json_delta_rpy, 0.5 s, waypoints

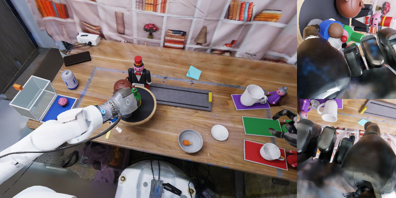R 391 -372 270, 43 64 -63, -90 35 -26, 34, tips 42 -145 239, 44 -189 238, 36 -145 142, 59 -145 137, 72 -151 118. L 405 192 220, 47 35 -81, 76 -63 17, 54, tips -49 142 227, -49 211 224, -21 160 127, 2 159 126, 18 171 111. Camera 30 28 884, 54 9 -84, 16 -99 0

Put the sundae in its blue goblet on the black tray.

{"right": {"position": {"x": 0.1, "y": 0.1, "z": -0.3}, "rotation": {"roll": 0.0, "pitch": 0.1, "yaw": -0.1}, "grip": 0.38, "thumb": {"thumb_x": 0.1, "thumb_y": -0.4, "thumb_z": -0.1}, "index": {"index_x": 0.2, "index_y": 0.9, "index_z": -0.3}}, "left": {"position": {"x": 5.8, "y": -27.7, "z": -12.2}, "rotation": {"roll": -0.1, "pitch": -0.3, "yaw": -1.0}, "grip": 0.12, "index": {"index_x": 0.1, "index_y": -0.2, "index_z": 0.0}}}
